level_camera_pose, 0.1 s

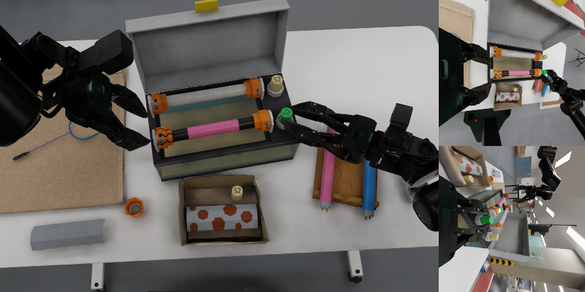R 137 682 373, -90 10 43, 43 -1 90, 23. L -148 643 326, 49 87 3, 18 -7 -98, 54. Camera 824, -1 91 41, 100 1 0
R534671343410510543543499590023 L463661332549587503518493402054

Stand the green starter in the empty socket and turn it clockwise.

R534671342419510557557500582017
